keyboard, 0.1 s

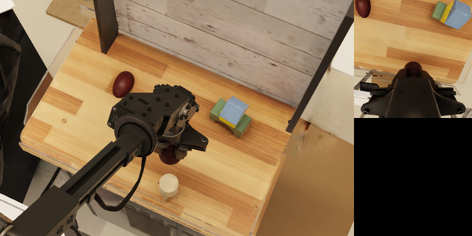R -9 754 248, 0 100 0, 97 0 -24, 23. Camera 864, 0 93 36, 100 0 0

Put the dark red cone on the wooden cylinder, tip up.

> a1 f3 s8 x12
